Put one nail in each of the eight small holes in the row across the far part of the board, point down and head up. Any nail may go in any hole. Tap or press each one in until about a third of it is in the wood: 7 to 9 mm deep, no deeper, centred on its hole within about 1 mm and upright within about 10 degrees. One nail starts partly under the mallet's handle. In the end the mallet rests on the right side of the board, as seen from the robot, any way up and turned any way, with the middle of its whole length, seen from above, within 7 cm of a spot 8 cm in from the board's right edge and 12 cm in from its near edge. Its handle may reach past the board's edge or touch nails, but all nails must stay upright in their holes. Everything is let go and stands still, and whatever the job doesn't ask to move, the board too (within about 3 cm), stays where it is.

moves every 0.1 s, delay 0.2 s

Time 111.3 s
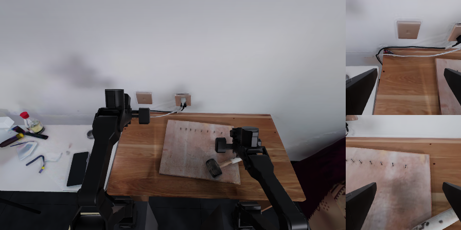C551 R567674356501566575600499500087 L455642370501564577600500498086

hold
hold
hold
hold
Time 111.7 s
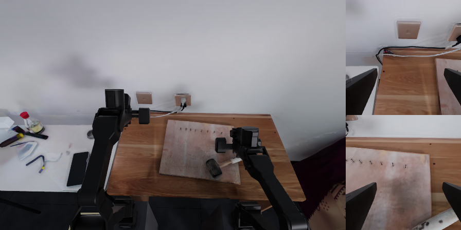C551 R567674356501566575600499500086 L455642370501564577600500498086

hold
hold
hold
hold
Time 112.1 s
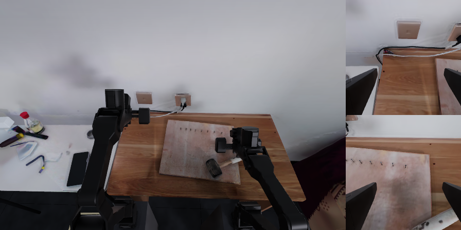C551 R567674356501566575600499500086 L455642370501564577600500498086

hold
hold
hold
hold
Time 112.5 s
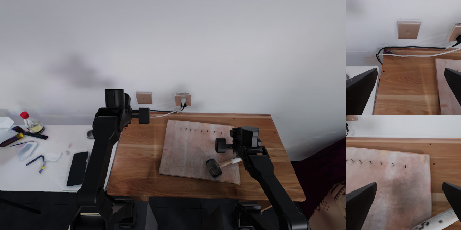C551 R567674356501566575600499500086 L455642370501564577600500498086

done
